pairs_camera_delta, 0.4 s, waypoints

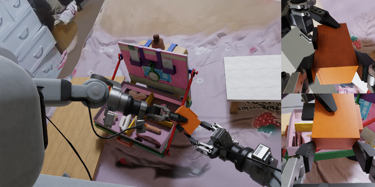R 167 114 705, -59 -33 73, 69 -68 25, 56. L 134 87 702, 96 27 6, -13 23 96, 47. Camera 860, -22 -64 -74

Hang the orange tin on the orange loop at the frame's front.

R: position x=+0 y=+0 z=+0 rotation rx=-0.1 ry=-0.1 rz=-0.1 grip=-34 | L: position x=+0 y=+0 z=+0 rotation rx=+0.0 ry=+0.0 rz=-0.1 grip=-45
